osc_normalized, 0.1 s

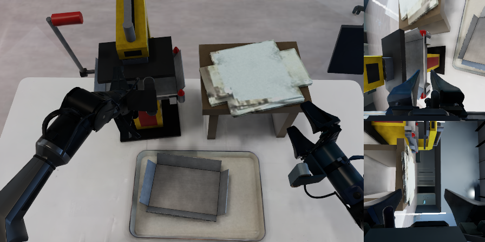R 339 -228 275, 89 46 -1, 1 -1 100, 99. L 392 145 264, 59 -18 -79, -81 -10 -58, 24. Camera -3 2 878, 49 4 -87, 3 -100 -3

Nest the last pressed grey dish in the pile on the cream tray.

[0.000, 0.000, 0.000, 0.000, 0.000, 0.000, -0.98, 0.002, -0.003, -0.006, -0.003, 0.008, -0.001, 0.52]
